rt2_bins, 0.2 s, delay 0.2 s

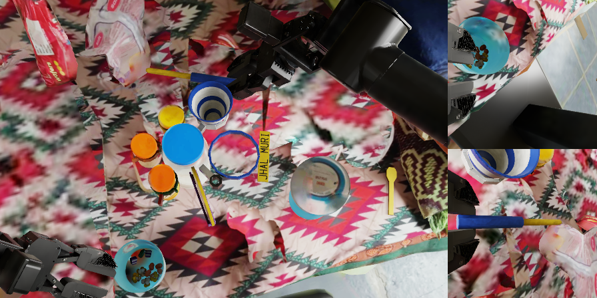R 578 -108 112, 25 58 -77, 92 -40 -1, 19. L 237 209 103, -37 -61 -70, -81 58 -8, 24. Camera 158 6 865, 34 -8 -94, -23 -97 0

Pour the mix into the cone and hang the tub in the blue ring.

0 129 128 137 127 125 130 255 128 128 128 128 128 128 180
